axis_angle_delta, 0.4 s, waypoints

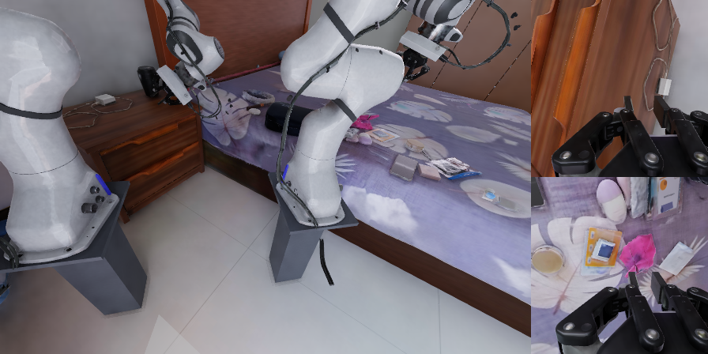R 302 -763 617, 30 -5 -95, 81 55 23, 25. L 493 173 452, 29 73 -62, 23 58 78, 33. Camera -445 -26 814, 73 -24 -64, -22 -97 11

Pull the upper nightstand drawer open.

right position: -6.9 -9.7 -5.2; rotation: 0.26 0.17 -0.95 11.8
left position: -3.9 -5.4 -10.0; rotation: 0.97 0.21 -0.10 18.3; gripper: 3.4
